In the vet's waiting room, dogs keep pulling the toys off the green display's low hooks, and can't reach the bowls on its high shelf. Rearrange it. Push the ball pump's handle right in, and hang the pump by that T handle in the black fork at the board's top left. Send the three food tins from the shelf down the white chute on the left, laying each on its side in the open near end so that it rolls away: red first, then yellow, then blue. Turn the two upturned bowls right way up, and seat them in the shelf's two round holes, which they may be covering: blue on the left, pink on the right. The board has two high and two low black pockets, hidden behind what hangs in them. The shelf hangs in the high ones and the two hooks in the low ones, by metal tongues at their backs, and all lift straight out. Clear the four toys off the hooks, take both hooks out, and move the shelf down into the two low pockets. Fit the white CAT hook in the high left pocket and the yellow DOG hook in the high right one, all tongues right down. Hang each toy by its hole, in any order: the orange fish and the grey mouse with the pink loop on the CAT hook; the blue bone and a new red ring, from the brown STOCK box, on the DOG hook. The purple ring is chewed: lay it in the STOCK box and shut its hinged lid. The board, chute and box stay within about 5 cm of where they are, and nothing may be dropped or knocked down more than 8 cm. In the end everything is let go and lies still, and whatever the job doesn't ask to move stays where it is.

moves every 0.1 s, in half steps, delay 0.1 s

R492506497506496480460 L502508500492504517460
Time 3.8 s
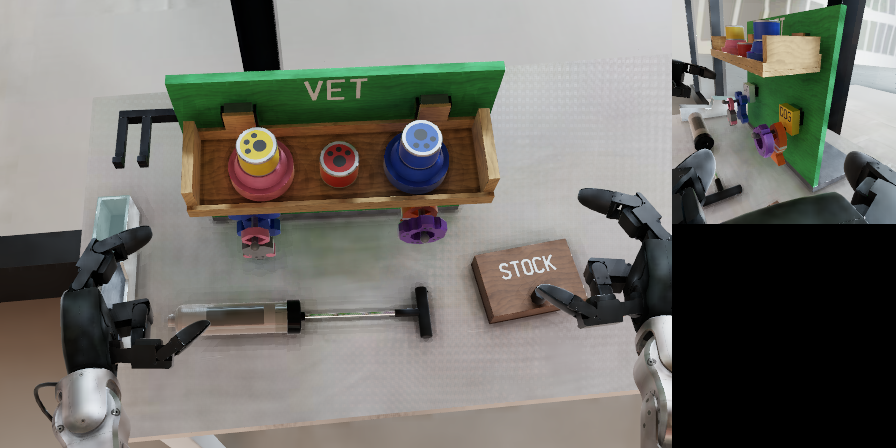C564 R559657318412503548548493588095e570654239 L463659309583503556444498583096e465655231

R485512493511492463460 L504516500485508535460
R479518490517488447460 L506520501479512550471
R477518490517486445464 L506522501479512554485
R477520490519484445476 L504520502479514554494
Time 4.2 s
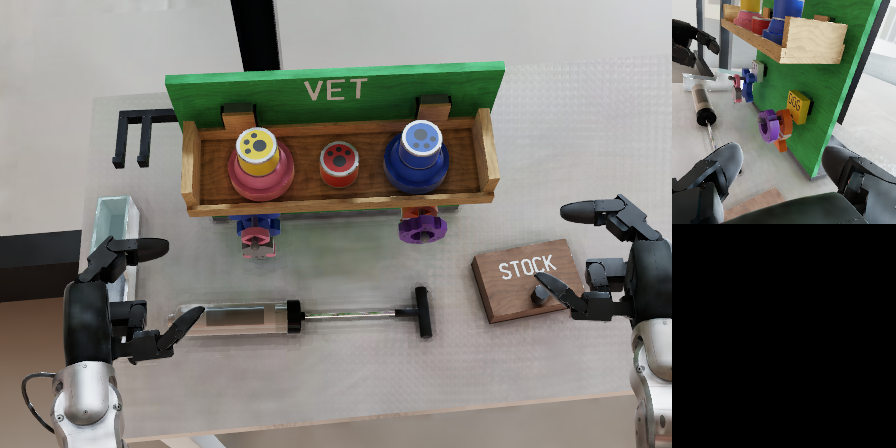C564 R557659317412518544540478589055e571654238 L464661309583524550450494586062e462654231

R477520488519482445487 L504522502477512554500
R475522488521482446494 L502522502477512554500
R475520488521480446500 L502522500477510554500
R475522488521480448500 L502522500479510554500
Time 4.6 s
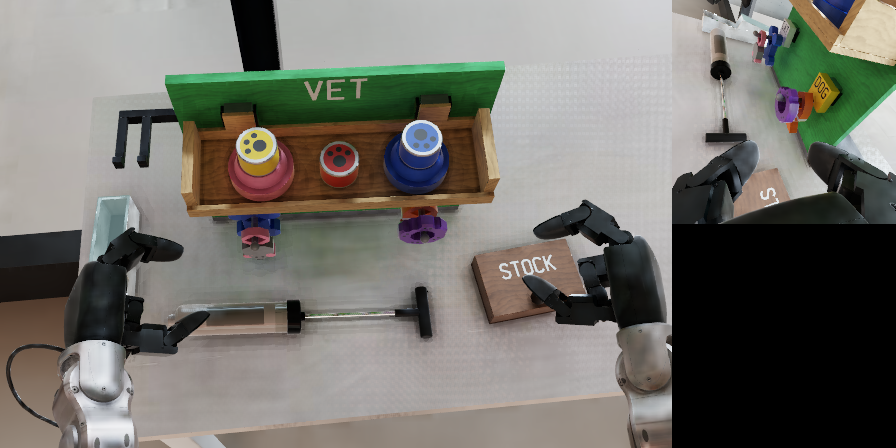C564 R552663314419544538517455588037e574652237 L465665309573559536462492592059e456650234

R477522488521478448500 L502522500479510554500
R475522488523478450500 L500522502479510554500
R477522488523478450500 L498520502479510554500
R475522488525476450500 L496522500479510554500
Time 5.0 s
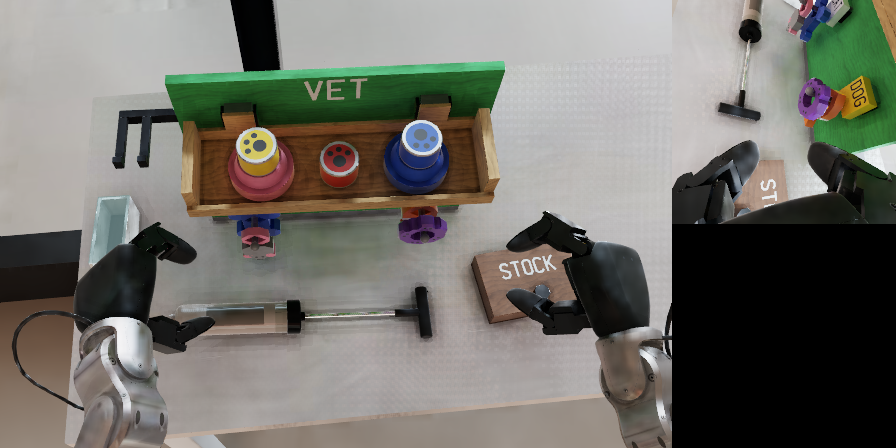C564 R548666312428561534493445583037e576651238 L467668310556580523471493596059e452646239

R477522490525476450500 L494522499479510556500
R477522490524474452500 L494520501479508556500
R477522490524476452500 L494520501481508556500
R477522490524474452500 L492522501481506556500
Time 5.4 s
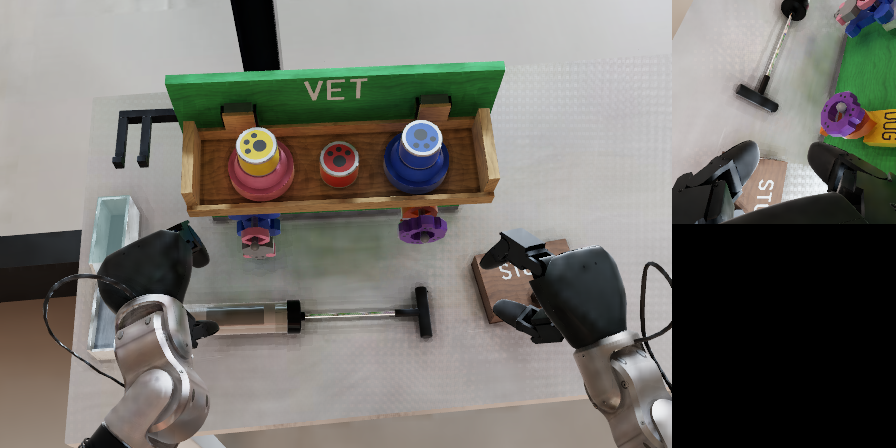C564 R543671310443575534464440571037e578650239 L469672310530595507482498598059e451642248

R477522490526474452500 L490522501481506556500
R477518492528474452500 L490520503481508556500
R477520492526474454500 L492520503481508556500
R479518492528474454500 L494520503483508555500
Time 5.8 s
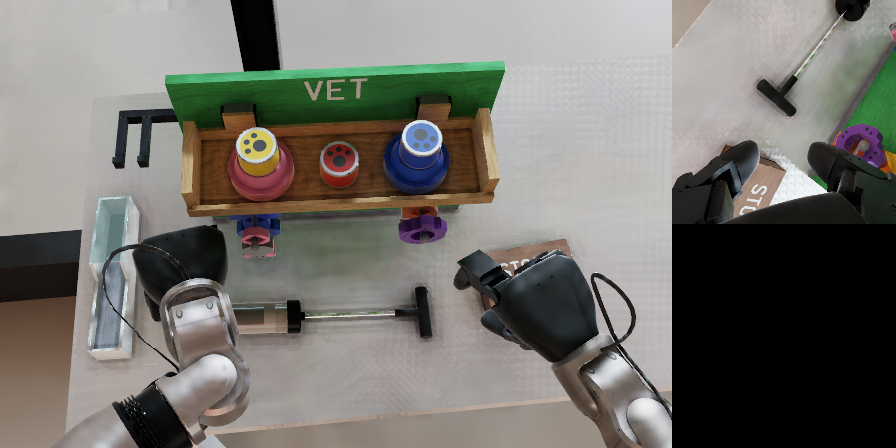C564 R539675308460584537437445554037e579649241 L471676310499600492490507599059e453638258

R481518492528474454500 L492518503485508553500
R479518492528472454500 L488508505493504535500
R478518494528472454500 L485498507500500520500
R480518494528472454500 L487492509505496507500
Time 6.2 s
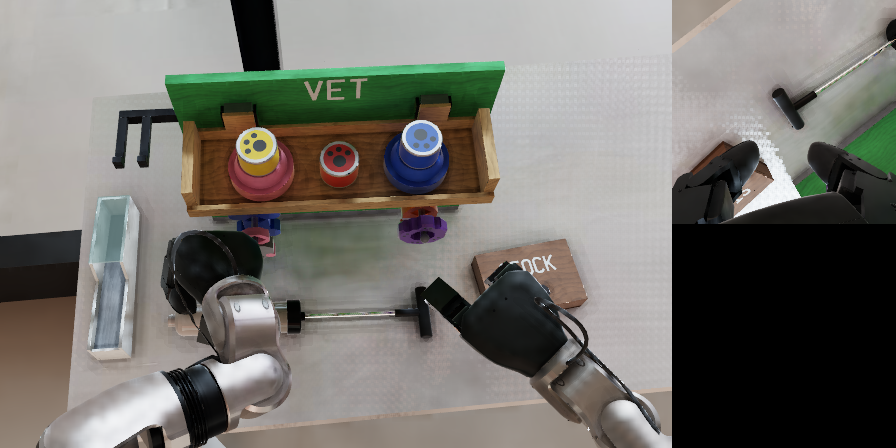C564 R534679305478586546413461531037e580648243 L471680308473594482494517598059e458636265

R481518492528472456500 L493488513508496505500
R481516492530470457500 L495486516508498503500
R480516494530470457500 L493486515508498503500e501508494
R482516494528470458500 L493486513508498503500e501508494
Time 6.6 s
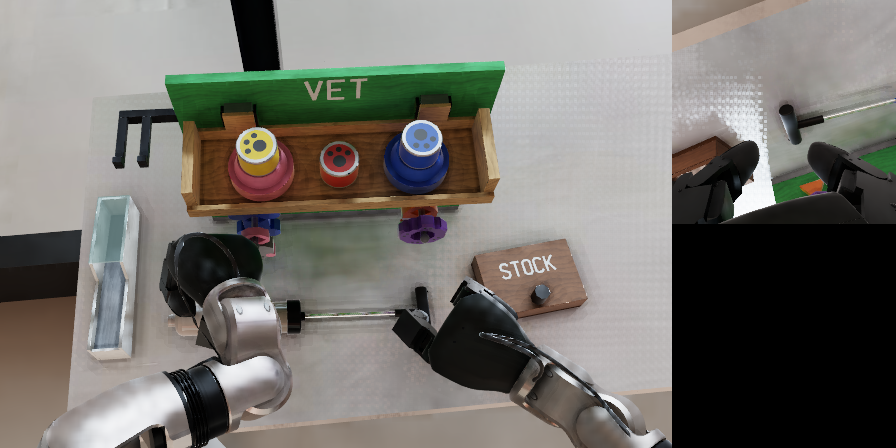C564 R531683303489583555403480512037e580648246 L471680308472594481493517598059e458636265

R482516494526470460500e507486533 L493486515510496503500
R492512497516482475500e508486527 L495484516508498503500
R498506500509494489500 L495488514508498501500
L493488513508498501500
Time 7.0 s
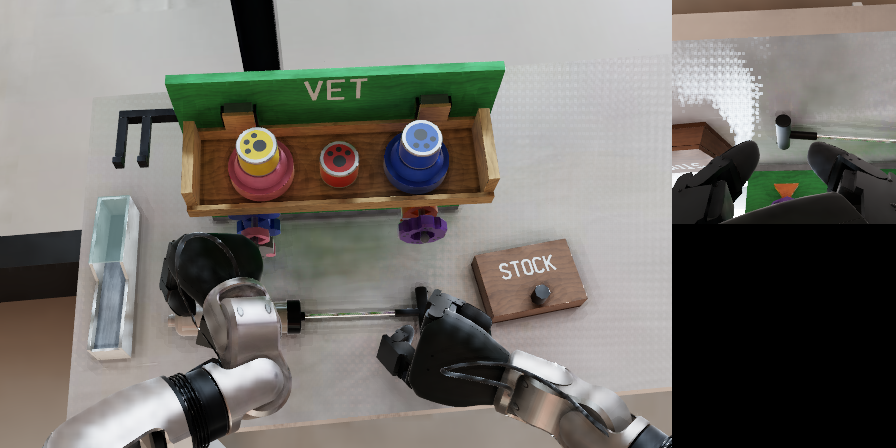C564 R528686302495577564400499494037e580646250 L471680308472594482494517598059e458637264

R503498506 L493486513508498503500
R503496506 L493488513508498503500
R503496506 L493488513506496503500
R503496508 L493486513508496503500
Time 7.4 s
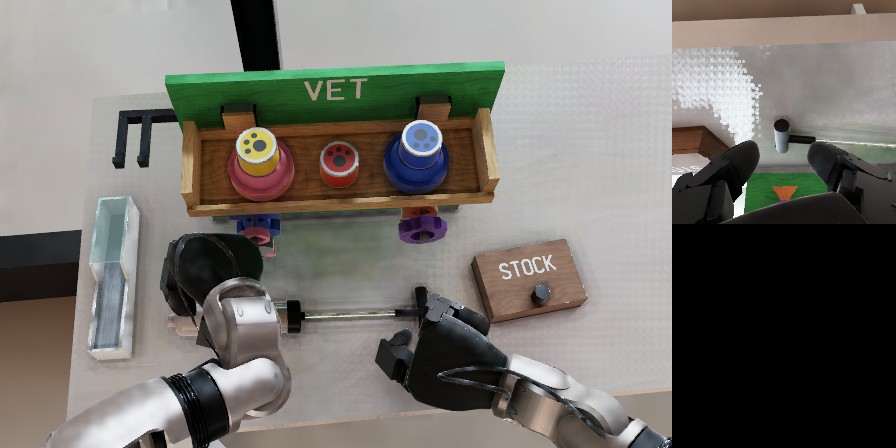C564 R528686302496577564400500494037e580646250 L471680308472594482494517598059e458637264

R503496508 L493488513508496503500
R503496506 L493488513508498503500
R503496506 L493486513508498503500
R503496506 L495488514508498503500
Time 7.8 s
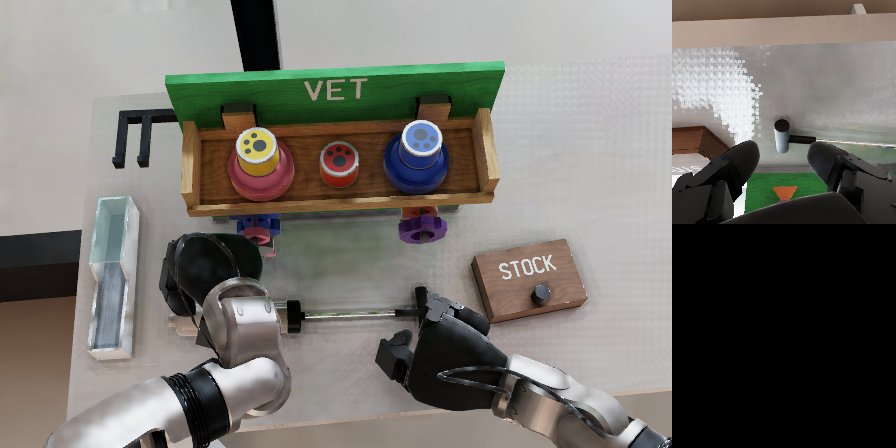C564 R528686302496577564400500494037e580646250 L471680308472594482493517598059e458637264

R503496508 L495488514508498503500
R503496508 L493486513508498503500
R503496506 L493486513508498501500
R503496506 L493486513508498501500
R503496506 L493488513508498503500
R503496506 L493488511506498503500
R503496506 L493488511506498503500
R501496506 L493488511506498503500
R502498504 L493488513508498503500
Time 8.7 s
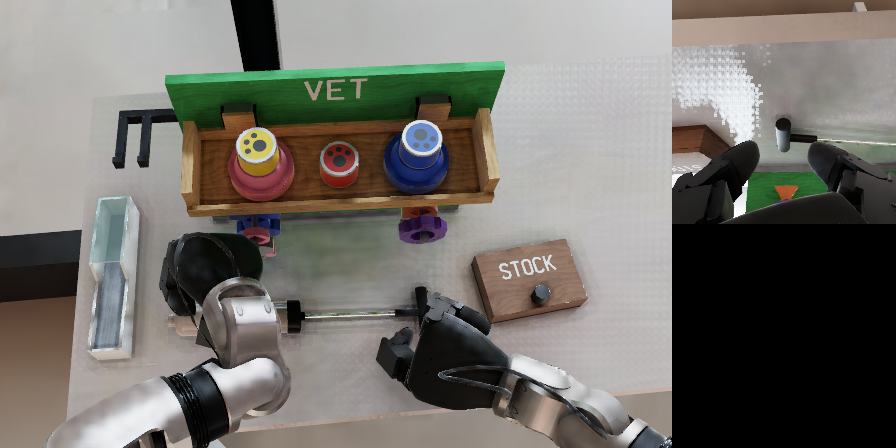C564 R529685302496577564400500495037e580646250 L471680308472594482493517598059e458637264

L493488513508498503500
L493488513508498503500
L493488513508498503500
L493488513508496503500
L495488512506498501500
L495490510506498501500
L497490510
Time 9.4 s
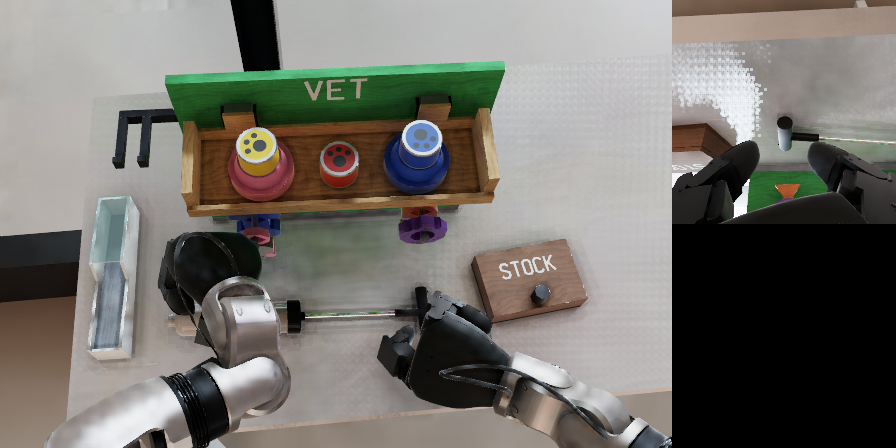C564 R529685302497576565400500495037e580646250 L470680309472594483493516598059e458637264

L495490510
L495490510
R499512510 L491502507
R500524518 L489512505
R502530520 L488516505
R503528514496498498500e491494527 L491514505
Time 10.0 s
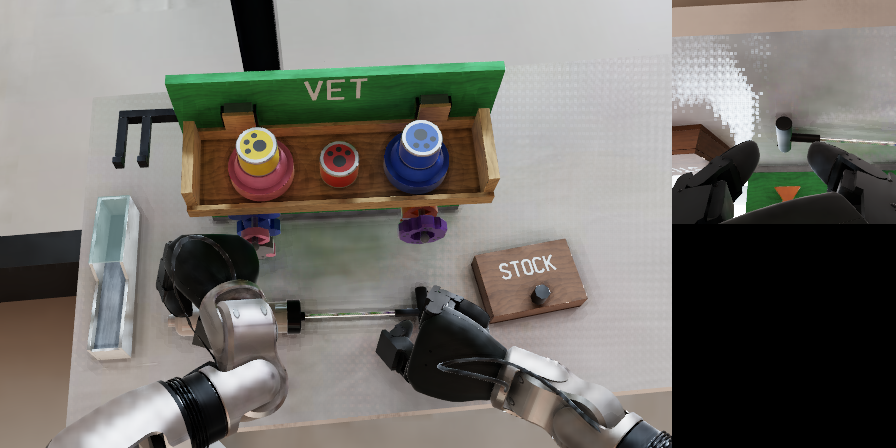C564 R529687305496576565400499495037e579647251 L470681309471594484493515599059e458638263

R501524510e495490530 L491512505
R499522506 L492512503
R500522500 L492510503
R500512500498502502465 L492510503
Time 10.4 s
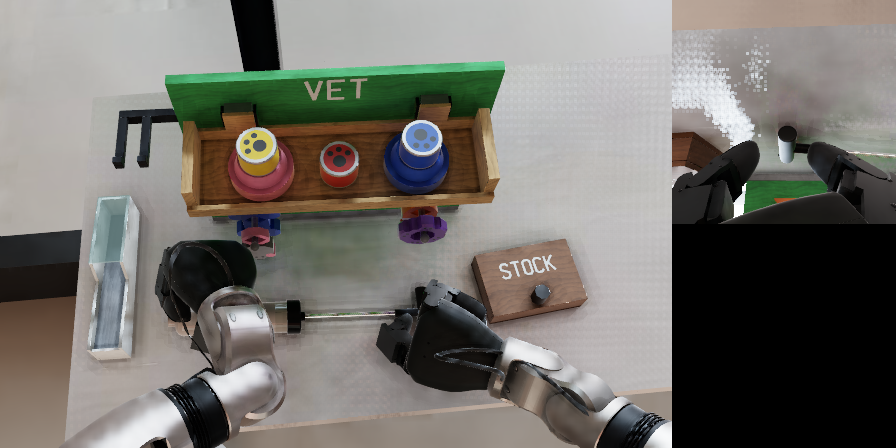C564 R529691307496576565400501494037e578646256 L469684309471594484493514599059e459640261

R500506500498500502465 L492510503
R498502498498500502477e504488518 L492512501
R498502498498500500493e506486521 L494508501
R498502496498502500493 L496502504502498500460
